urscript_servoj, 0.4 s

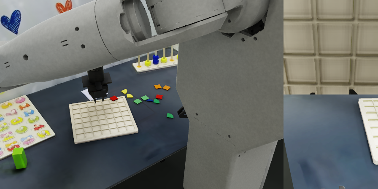R joints 41 -39 26 129 -1 -4 23, 190 -5 118, 38 86 -33, 91 -41 -1, 10. L joints 60 41 -93 -94 -53 -51 55, 512 104 42, -1 -2 -100, 42 91 -2, 25. Camera -370 612 779, 63 -51 -58, -63 -78 0
servoj([0.7114, -0.6785, 0.4560, 2.2488, -0.0118, -0.0625, 0.3987]) # right
rq_move(226) # right
servoj([1.0410, 0.7192, -1.6193, -1.6369, -0.9292, -0.8882, 0.9633]) # left
rq_move(185) # left

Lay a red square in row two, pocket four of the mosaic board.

rq_move(225) # right
servoj([1.0739, 0.7172, -1.6191, -1.6728, -0.8150, -0.8247, 1.0548]) # left
rq_move(158) # left
